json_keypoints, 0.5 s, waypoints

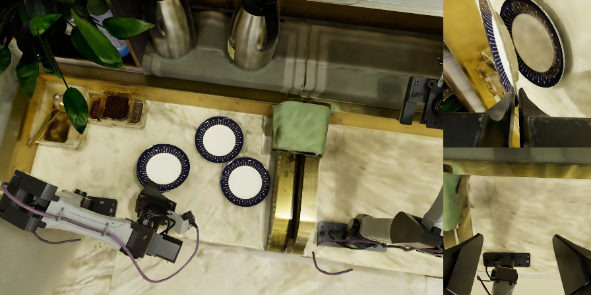R 276 -448 299, 46 1 -89, -1 -100 -1, 87. L 75 186 85, 77 -13 -62, -60 15 -78, 5. Camera -42 -21 1087, 24 3 -97, 11 -99 0
{"right": {"points": [220.9, -449.5, 406.1, 276.1, -394.9, 300.2, 275.4, -501.9, 298.7]}, "left": {"points": [-17.4, 201.5, 159.7, 67.9, 187.8, 75.5, 82.7, 184.1, 94.7]}}

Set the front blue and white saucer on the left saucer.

{"right": {"points": [220.8, -449.5, 406.1, 276.0, -394.9, 300.2, 275.4, -501.8, 298.7]}, "left": {"points": [-11.2, 204.4, 161.5, 74.3, 190.1, 78.0, 86.7, 187.7, 93.5]}}
